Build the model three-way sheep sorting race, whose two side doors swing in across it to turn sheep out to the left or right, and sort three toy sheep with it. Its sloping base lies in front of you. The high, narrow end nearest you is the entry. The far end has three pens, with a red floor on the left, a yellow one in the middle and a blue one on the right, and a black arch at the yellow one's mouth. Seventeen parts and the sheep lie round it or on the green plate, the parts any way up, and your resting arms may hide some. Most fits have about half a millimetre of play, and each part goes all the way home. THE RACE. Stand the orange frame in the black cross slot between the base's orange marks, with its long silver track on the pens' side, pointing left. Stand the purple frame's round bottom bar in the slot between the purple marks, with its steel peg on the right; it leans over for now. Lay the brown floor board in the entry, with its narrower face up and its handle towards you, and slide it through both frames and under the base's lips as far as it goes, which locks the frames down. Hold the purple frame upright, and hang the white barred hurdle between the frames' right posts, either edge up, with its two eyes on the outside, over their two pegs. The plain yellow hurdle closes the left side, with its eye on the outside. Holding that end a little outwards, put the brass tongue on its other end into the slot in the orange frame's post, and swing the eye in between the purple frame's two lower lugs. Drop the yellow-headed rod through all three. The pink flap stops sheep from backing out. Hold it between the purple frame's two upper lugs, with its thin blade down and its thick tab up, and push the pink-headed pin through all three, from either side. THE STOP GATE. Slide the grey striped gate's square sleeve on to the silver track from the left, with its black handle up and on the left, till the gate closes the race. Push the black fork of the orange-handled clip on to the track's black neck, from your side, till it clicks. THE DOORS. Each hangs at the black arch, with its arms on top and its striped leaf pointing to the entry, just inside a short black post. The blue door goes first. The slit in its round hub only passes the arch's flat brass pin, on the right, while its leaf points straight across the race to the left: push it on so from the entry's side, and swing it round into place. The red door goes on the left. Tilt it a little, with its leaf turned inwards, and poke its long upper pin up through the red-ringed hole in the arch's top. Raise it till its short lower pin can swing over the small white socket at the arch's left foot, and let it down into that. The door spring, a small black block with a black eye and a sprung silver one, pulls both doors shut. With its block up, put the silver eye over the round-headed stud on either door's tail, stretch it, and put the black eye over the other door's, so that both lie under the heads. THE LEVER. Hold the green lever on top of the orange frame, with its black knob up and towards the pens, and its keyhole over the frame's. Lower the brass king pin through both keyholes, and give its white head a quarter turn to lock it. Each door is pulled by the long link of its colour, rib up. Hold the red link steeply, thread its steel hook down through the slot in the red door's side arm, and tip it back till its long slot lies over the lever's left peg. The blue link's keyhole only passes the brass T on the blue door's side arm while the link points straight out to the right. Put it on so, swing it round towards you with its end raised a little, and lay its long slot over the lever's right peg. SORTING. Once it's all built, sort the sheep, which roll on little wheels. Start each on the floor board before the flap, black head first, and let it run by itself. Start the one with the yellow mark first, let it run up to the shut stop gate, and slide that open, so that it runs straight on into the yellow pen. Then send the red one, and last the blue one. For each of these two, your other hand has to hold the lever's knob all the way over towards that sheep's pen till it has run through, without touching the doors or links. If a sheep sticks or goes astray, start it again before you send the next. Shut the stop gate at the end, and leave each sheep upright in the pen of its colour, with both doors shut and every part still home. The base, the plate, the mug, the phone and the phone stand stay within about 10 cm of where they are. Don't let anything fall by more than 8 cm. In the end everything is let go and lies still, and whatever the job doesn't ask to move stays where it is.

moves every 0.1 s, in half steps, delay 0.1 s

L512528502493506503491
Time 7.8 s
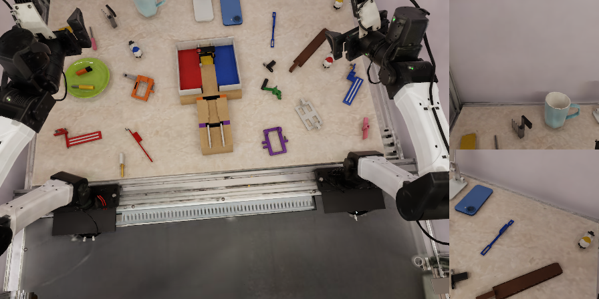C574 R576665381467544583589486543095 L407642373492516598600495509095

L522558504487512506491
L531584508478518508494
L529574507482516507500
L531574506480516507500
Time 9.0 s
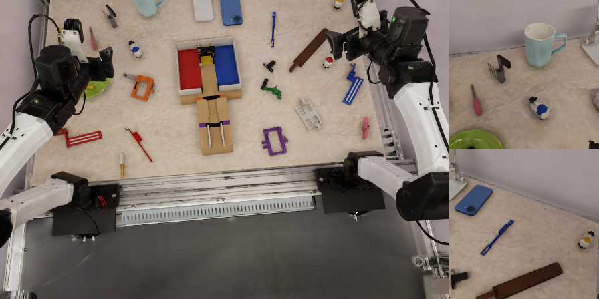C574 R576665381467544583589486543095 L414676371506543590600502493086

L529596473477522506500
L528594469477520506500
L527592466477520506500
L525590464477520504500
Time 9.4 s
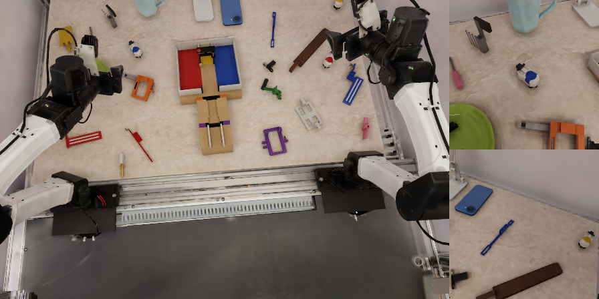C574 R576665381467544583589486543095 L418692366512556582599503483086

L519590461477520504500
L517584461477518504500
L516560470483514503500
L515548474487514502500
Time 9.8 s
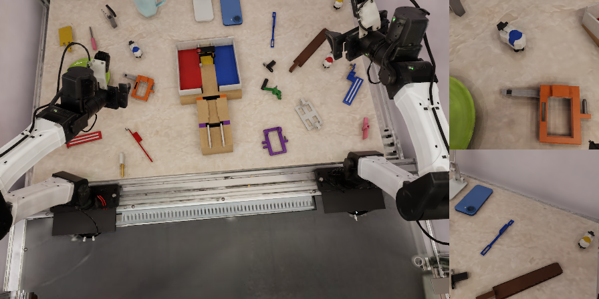C574 R576665381467544583589486543095 L419703361515565574597503478086

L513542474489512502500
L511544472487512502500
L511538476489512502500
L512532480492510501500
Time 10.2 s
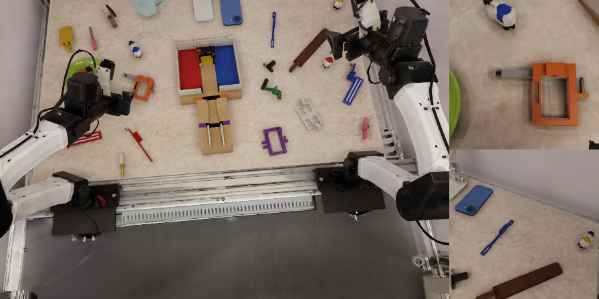C574 R576665381467544583589486543095 L420709358517570569597502474086

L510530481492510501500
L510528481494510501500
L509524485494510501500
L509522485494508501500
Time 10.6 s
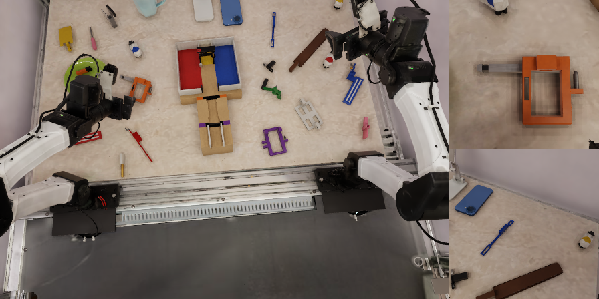C574 R576665381467544583589486543095 L420713355518573566596501472086

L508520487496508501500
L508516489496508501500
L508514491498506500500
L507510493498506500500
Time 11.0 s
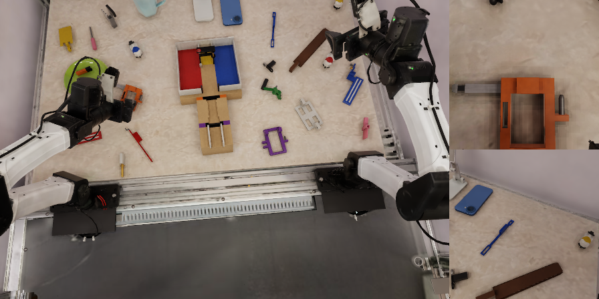C574 R576665381467544583589486543095 L420715354519574564596501471086

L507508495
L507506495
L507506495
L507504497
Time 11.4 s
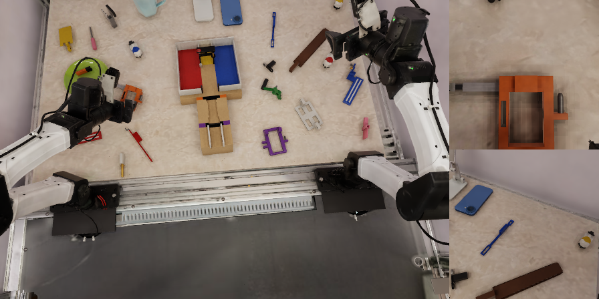C574 R576665381467544583589486543095 L420715354519574564596500471086

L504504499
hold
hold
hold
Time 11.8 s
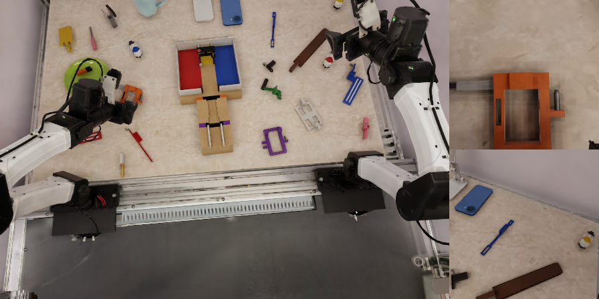C574 R576665381467544583589486543095 L421716353521575563595500469086

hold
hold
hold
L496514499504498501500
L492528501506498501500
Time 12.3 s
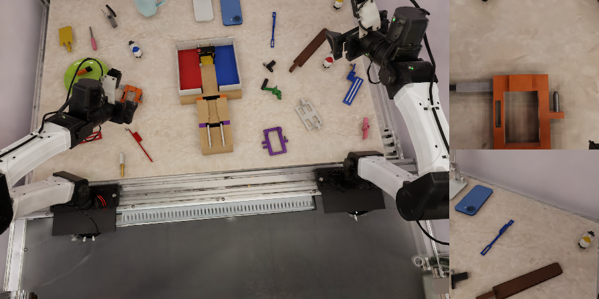C574 R576665381467544583589486543095 L421716353521574564595500468086

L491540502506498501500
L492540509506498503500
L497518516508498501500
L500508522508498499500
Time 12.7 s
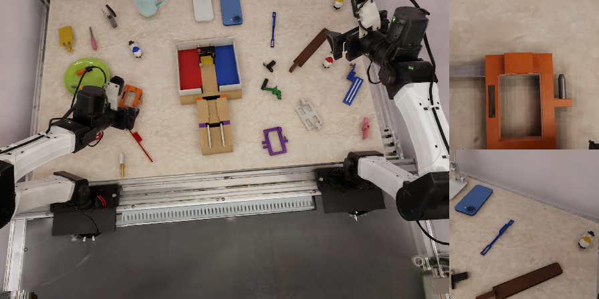C574 R576665381467544583589486543095 L421724351521576562595501468086

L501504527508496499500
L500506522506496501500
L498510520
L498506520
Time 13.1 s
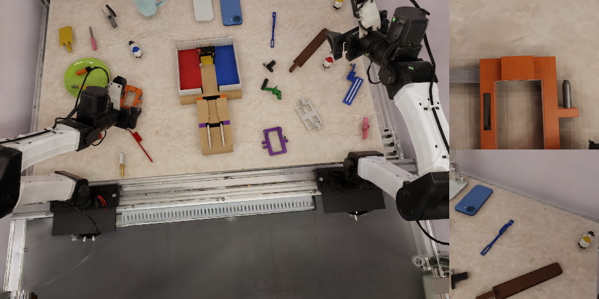C574 R576665381467544583589486543095 L421726353521575563595501468086

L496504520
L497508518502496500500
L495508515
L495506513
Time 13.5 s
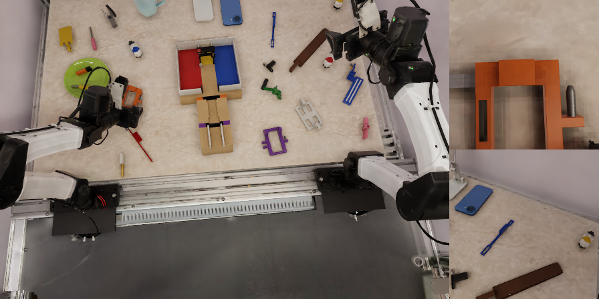C574 R576665381467544583589486543095 L422728355521574563595501467086

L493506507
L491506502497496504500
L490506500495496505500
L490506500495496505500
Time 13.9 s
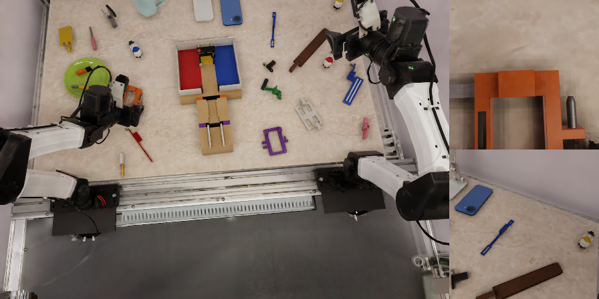C574 R576665381467544583589486543095 L423728356522573565595501467086

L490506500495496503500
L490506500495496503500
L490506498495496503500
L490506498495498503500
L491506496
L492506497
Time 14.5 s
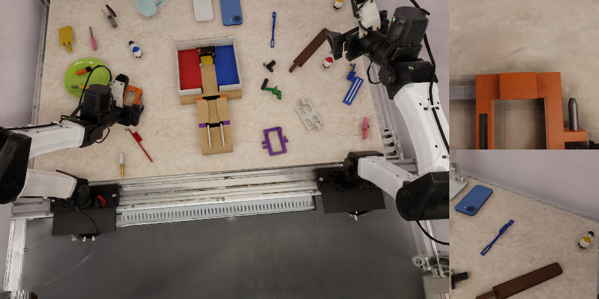C574 R576665381467544583589486543095 L422728357521573564595501468086

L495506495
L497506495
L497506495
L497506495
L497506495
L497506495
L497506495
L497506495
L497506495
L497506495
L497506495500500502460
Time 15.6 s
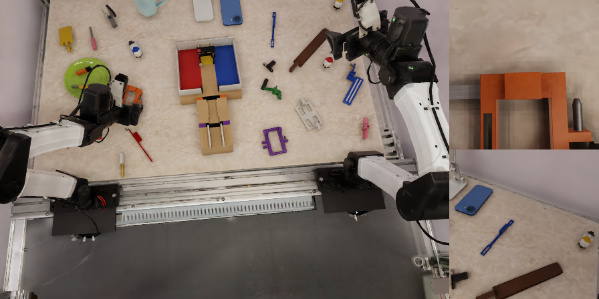C574 R576665381467544583589486543095 L422728357521574564595501468086

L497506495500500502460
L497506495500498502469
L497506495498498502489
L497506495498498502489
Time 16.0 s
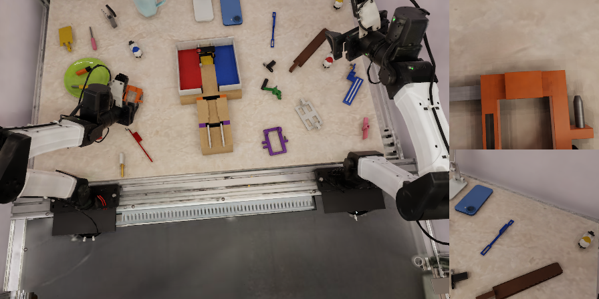C574 R576665381467544583589486543095 L422728357521574564595501468054

L497506495498498502489
L497506495
L497504495
L497504495
L497504495
L496504497
L498502498
L498502498
L498502498
L498502498
L498502498
hold
L498502498
L498502498
hold
R469502500491490502470 L496484497
R439504501482478507470 L496466499499498504490
R431502501480474509480 L496458499
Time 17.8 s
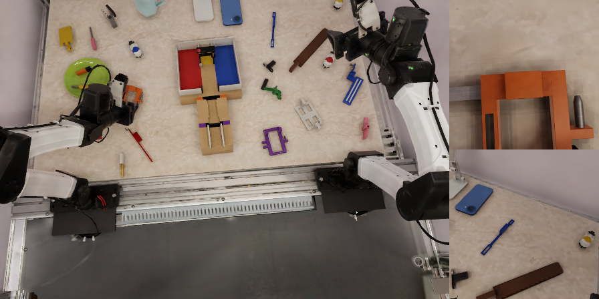C574 R575666381466546582589486544076 L421728357520574564595502469054

R424488502480472511500 L513436517508502503490
R429478499482472511500 L534416537521508498490
R423474500479470512500 L551394556531512496490
R419480497477468514500 L572380574544518492490
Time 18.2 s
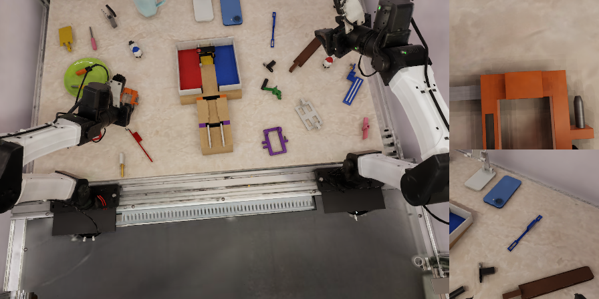C574 R565667382454553572582494557065 L419727354512579560595507471054

R440486493482478511500 L569382576545516488490
R463488489488486508500 L562390572544514484490
R460486486488484510500 L569388576548514480490
R445480492484480511500 L586376587554518482490
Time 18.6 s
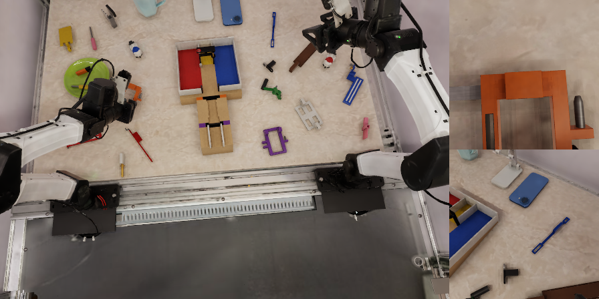C574 R557667382446557562576501565065 L422723357511577563594513467054

R448476495488480510500 L586378585553518479490
R463482493490486508500 L575384579549516477490
R482486489493492507500 L557394565543510475490
R465484490490488508500 L575388569547514476490
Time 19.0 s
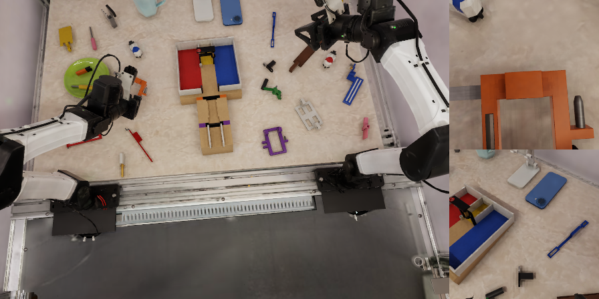C574 R551667382440559554571507571065 L426719361513572568592517464054

R467480492493488507500 L574392564545514478490
R447480492488482508500 L596378575553518477490
R459484490488486508500 L585380571549516475490
R469484490491490506500 L573382566547512474490
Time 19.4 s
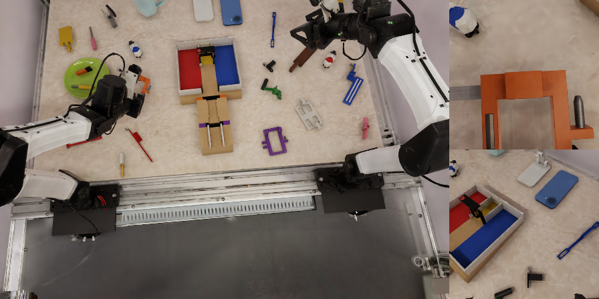C574 R547666382437560549567510574065 L430718363515569571590520462054

R461484489488486508500 L583374568550514473490
R467482490490490508500 L576380563547514474490
R469480492492490509500 L575384558544514473490
R460486486486486508500 L587376559550516473490
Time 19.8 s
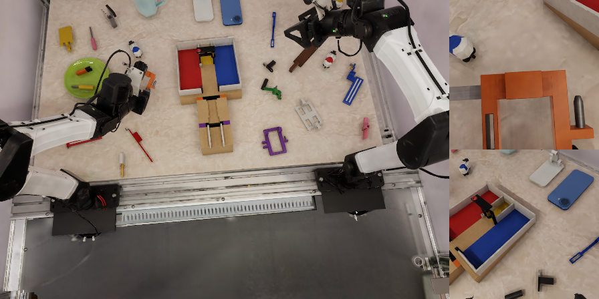C574 R543666382434561544563513576065 L434716365516565574589523461054

R466484488488488508500 L579378555546512472490
R469484490491490506500 L578382553544514471490
R458488484486486508500 L589372555548514470490
R466486486488488508500 L580374553546512470490
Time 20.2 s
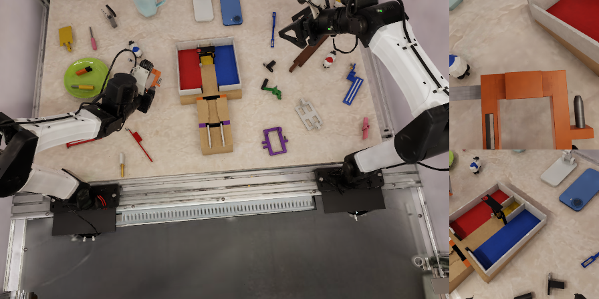C574 R540666381432562539560517578065 L438715367518561577588525460054

R470484488491490506500 L576378551544512471490
R460486485486486508500 L586370550548516470490
R468484486489490506500 L576374549544514470490
R470482488491490506500 L575378546542514469490
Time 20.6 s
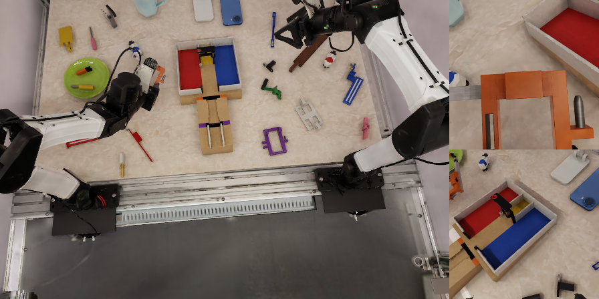C574 R536666380430563533556520580065 L442712369520557580587527459054

R459488480486486508500 L590370543547514468490
R467486482486490508500 L582372540545514468490
R470484484488490508500 L579376537542514469490
R459488480484486507500 L591368537547514466490
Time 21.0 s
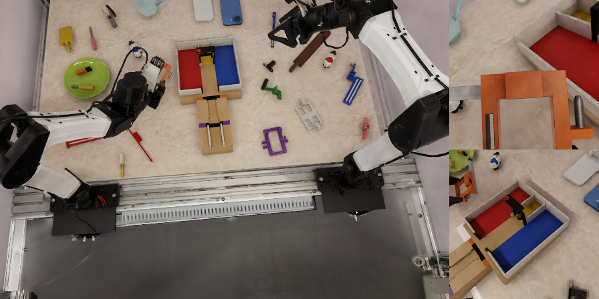C574 R532667379427563528552524582065 L447711370523552582586529458054

R469484482486488508500 L581370537545512466490
R470484486491490506500 L577374536543512467490
R461488479484486507500 L586366532545514466490
R469486480486490508500 L575368532543512465490
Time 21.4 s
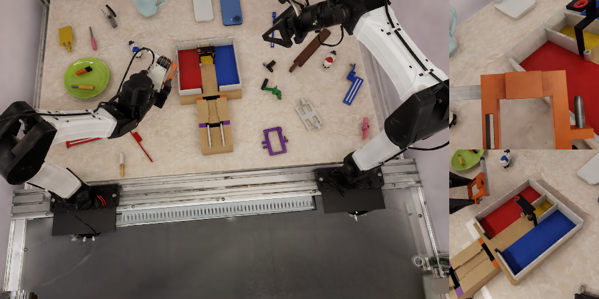C574 R528667379426563522548528583065 L452709371524548584585531458054

R471484482489490506500 L574372530541512465490
R461490479484488507500 L587366524545514464490
R467486482489490506500 L579370525543512465490
R470486484491490506500 L575372522541514465490
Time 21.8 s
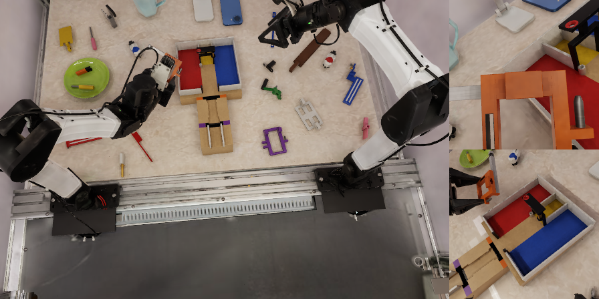C574 R524667377424563516544532584065 L457707372526542587584533458054

R459490478487486506500 L588364518544514461490
R469486482487490506500 L576366520542512461490
R470484484489490506500 L572370519539512463490
R463488479484488507500 L583364515542514461490
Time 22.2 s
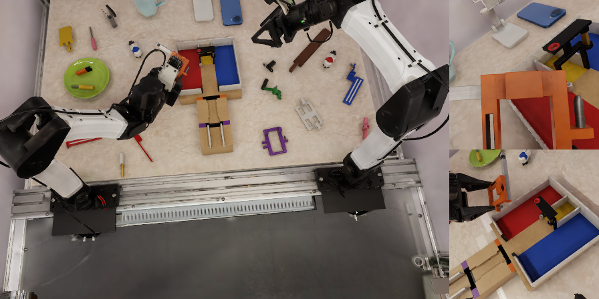C574 R520667377424563512541534585065 L462705372529538588584534458054

R471486480487490506500 L572366517539512463490
R473484483491492506500 L570370515537514462490
R462490473485486505500 L585372503539516463490
R447490466479482506500 L601372494542518461490
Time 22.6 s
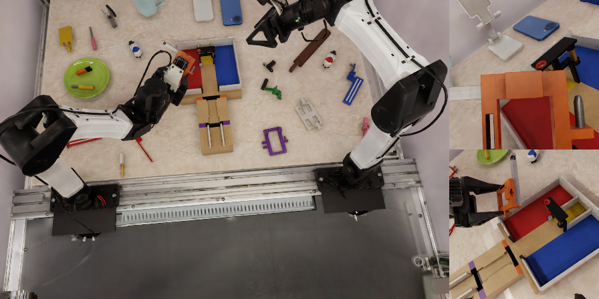C574 R517667376423563507538537585065 L466703372531533589584535458054

R451490471480484507500 L597376493540518461490
R466492473483488505500 L580376498536516462490
R471492470483488505500 L573370501536514458490
R478484476487492506500 L562370507534510459490
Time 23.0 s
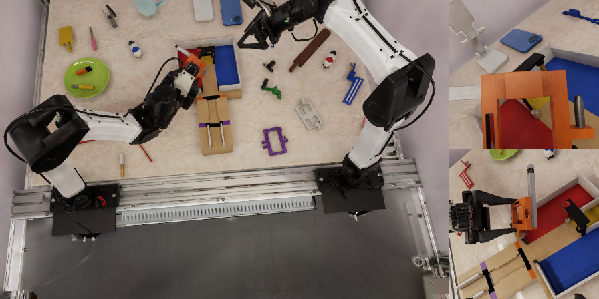C574 R511668373422563499532542585065 L474703369536529589582537455054

R475484479487490506500 L564374506534512459490
R482488478489492506500 L570376495534514459490
R487486483489494504500 L576374487534514458490
R491486484491496504500 L580372484537516456490
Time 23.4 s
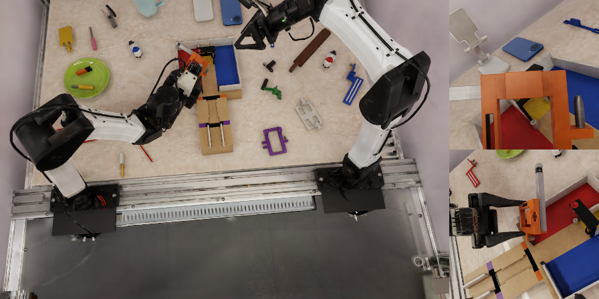C574 R509668372422562495530544585065 L477702369536525590582537457054

R493486484493496505500 L576372486535514456490
R492486486493496505500 L567372490535514456490
R492488486493496505500 L558372494532512457490
R492488486493498505500 L556374494530512457490
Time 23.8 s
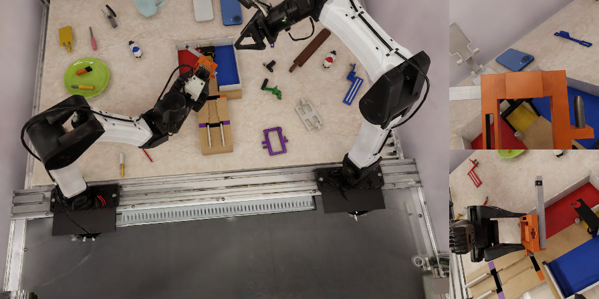C574 R509668372422562494529545584065 L483701367539520590582537456054

R494490491 L556374492530512459490
R497494495 L557376490528512458490
L555380490528514458490
L548382493526514460490
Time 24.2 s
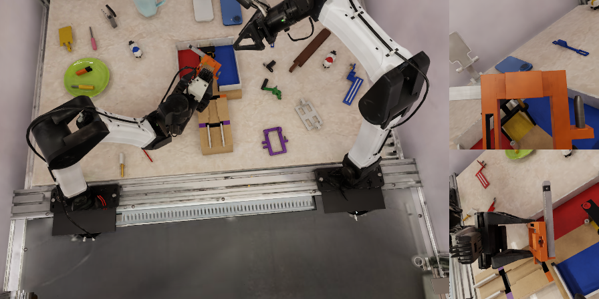C574 R508666370421560491527548583065 L486699366540516590582537457054

L542384495526512460490
L539384497523512462490
L539384497523512462490
R502502502 L540386495523512462490
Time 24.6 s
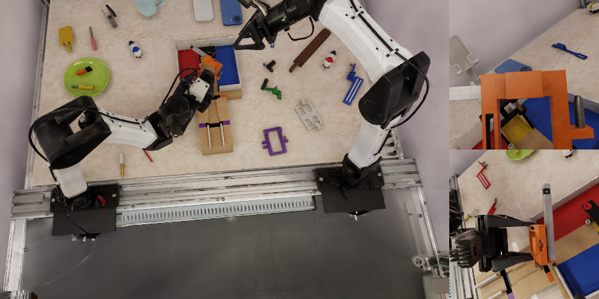C574 R508666370421560491527548583065 L486699366540515590583537457054

R502502502 L540388495523512462490
L536394494521512463490
L525414495518510469490
L513436496514508478490
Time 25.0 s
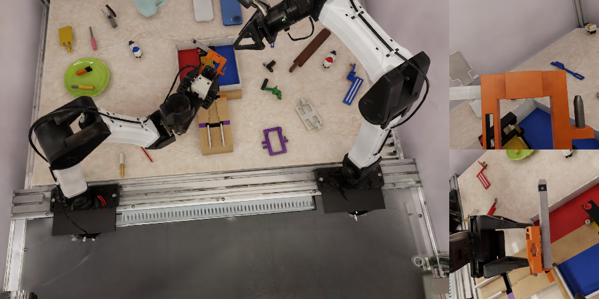C574 R508666370421560491527548583065 L490692366543507590584532457054

L505450497511504484490
L500462498508502487490
L498470500506502491490
L498478500503500494490
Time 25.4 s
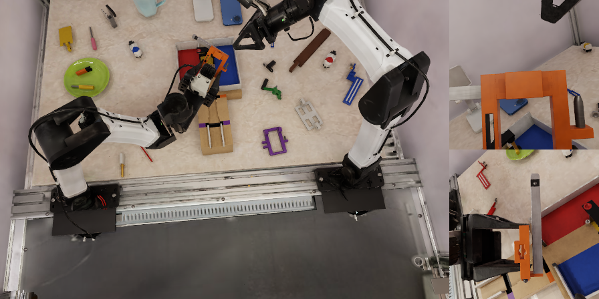C574 R508666370421560491527548583065 L492687365545500589585529456054

L498490500
hold
L498508502
L498510502
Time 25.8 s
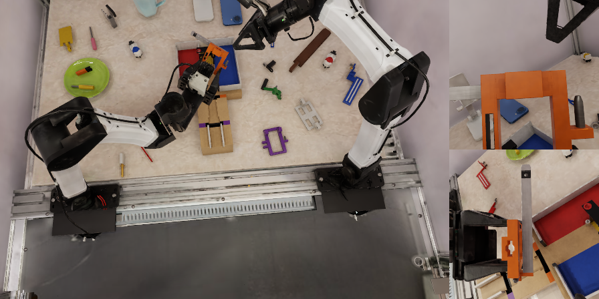C574 R508666370421560491527548583065 L492684365546497589586527456054

L498510502
L498510502
L498510502
L498510502
L498510502
L500510502
L500508502
L500506500
L500504500
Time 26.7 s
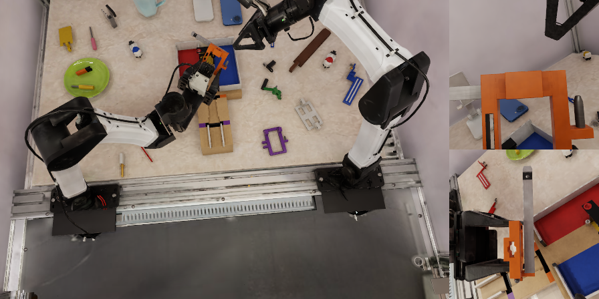C574 R508666370421560491527548583065 L492684365546498589586527456054

hold
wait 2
R480510498504502499500
R460520497509504498500
R462520497509504498500
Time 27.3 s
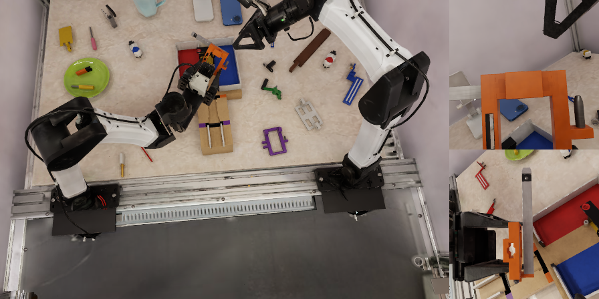C574 R507667371421561492528547584065 L492684365546499589586528456054

R458518494506502499500
R463512501506504501500
R471510503
R472520499
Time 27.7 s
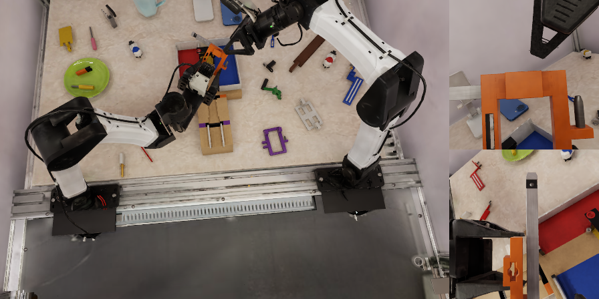C574 R501670370421562495528544585065 L491684365546499589586528456054

R472522497
R476522498
R478522500
R480522500
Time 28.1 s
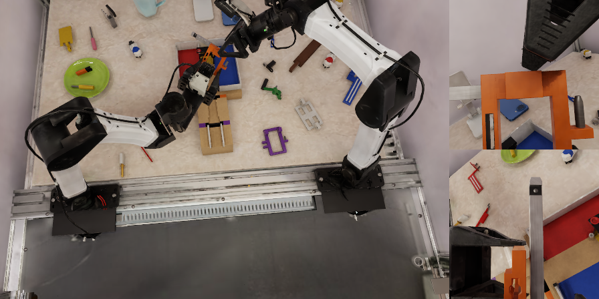C574 R498671369421561496529543586065 L491684365546499589586528456054

R480522498
R480524496496500497500
R481524494
R485522495
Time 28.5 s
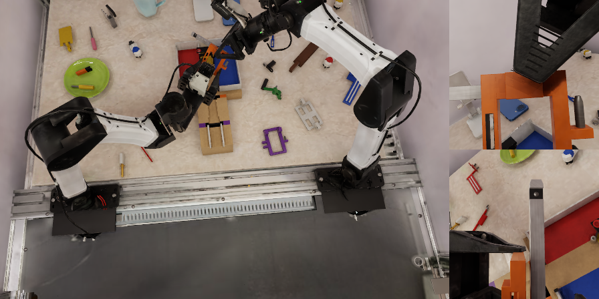C574 R496673369421562496529543586065 L491684365546499589586528456054

R488514498
R492510499
R494510499
R494510497
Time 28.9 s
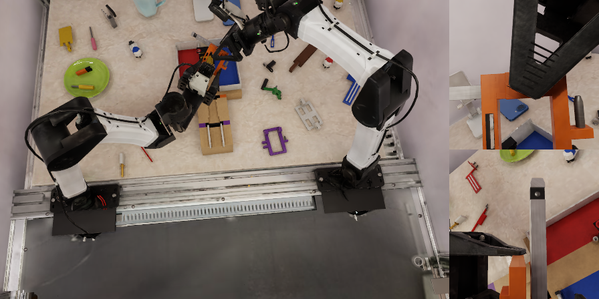C574 R495674369422562496529543586065 L491684365546499589586528456054

R494510497
R494510497
R496508497
R498506500
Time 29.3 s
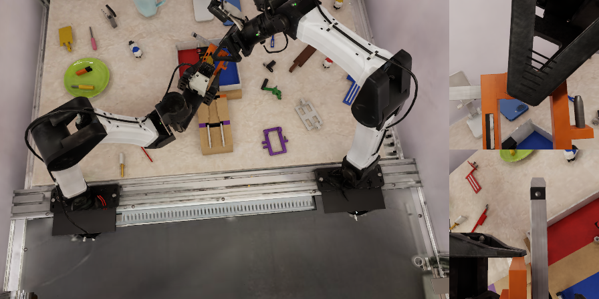C574 R494675369422562495529543585065 L491684365546499589586528456054

hold
hold
hold
R502500500498500500460
